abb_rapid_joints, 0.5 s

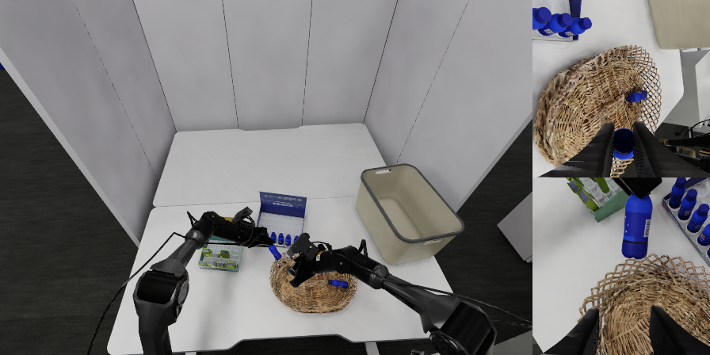R joints 34 89 -57 25 31 -28, 291 -42 190, 32 52 -79, 75 -65 -12, 37. L joints -13 113 -82 -61 64 26, 378 37 194, 1 -80 -60, -23 -59 78, 15. Camera -90 43 994, 70 -1 -72, -5 -100 -3
T_ROB_R: MoveAbsJ [34.1,89.0,-57.2,24.8,31.3,-27.8], vmax, fine, tool0;
T_ROB_R: g_MoveTo 36.6;
T_ROB_L: MoveAbsJ [-13.2,113.2,-82.3,-60.7,63.7,26.4], vmax, fine, tool0;
T_ROB_L: g_MoveTo 14.8;

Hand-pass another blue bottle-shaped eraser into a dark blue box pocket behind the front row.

T_ROB_R: MoveAbsJ [14.4,89.1,-56.1,11.0,52.3,-60.4], vmax, fine, tool0;
T_ROB_R: g_MoveTo 38.2;
T_ROB_L: MoveAbsJ [-22.4,129.5,-118.5,-26.4,51.1,24.7], vmax, fine, tool0;
T_ROB_L: g_MoveTo 0.0;
